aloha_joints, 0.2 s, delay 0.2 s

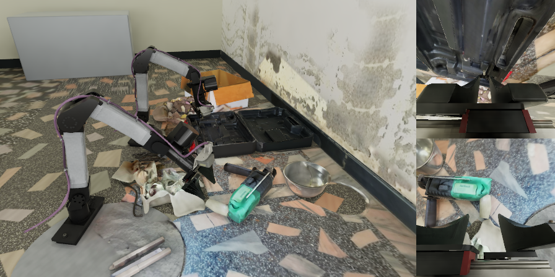R joints 24 97 56 0 29 35, 423 -196 111, 80 -19 -57, -34 -93 -17, 75. L joints 11 94 69 -54 -1 72, 306 407 105, 18 5 -98, -85 -49 -18, 24. Camera 523 -958 729, -12 87 -48, 99 13 0
[0.198, 1.637, 1.199, -0.945, -0.011, 1.248, 0.27, 0.414, 1.689, 0.978, 0.001, 0.515, 0.609, 0.87]

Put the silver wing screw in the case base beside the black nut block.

[0.356, 1.737, 1.317, -0.984, -0.004, 1.395, 0.00, 0.414, 1.689, 0.978, 0.001, 0.515, 0.609, 0.88]
